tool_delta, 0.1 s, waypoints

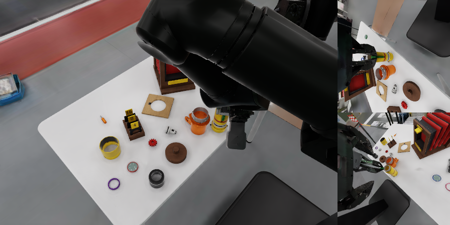R 239 551 574, -36 90 -26, 93 32 -18, 92. L 196 653 534, 5 86 52, -100 0 10, 8. Camera 789, 0 77 63, 100 0 0

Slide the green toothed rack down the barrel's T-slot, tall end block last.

R500501500500500500499 L503500507500500500492
